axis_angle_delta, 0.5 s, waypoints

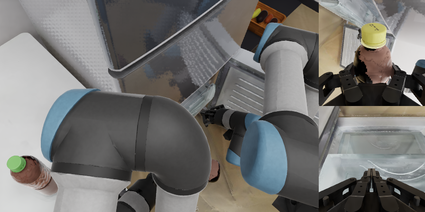R 419 -453 -327, 70 -1 -71, 2 100 0, 1. L 313 -104 -11, 13 -87 -48, 30 -42 85, 61. Camera 187 59 757, 33 -33 -89, -71 -71 0

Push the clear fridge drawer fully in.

right position: 0.8 0.1 -0.1; rotation: -0.18 -0.92 0.35 1.0; gripper: 0.0
left gripper: 2.2
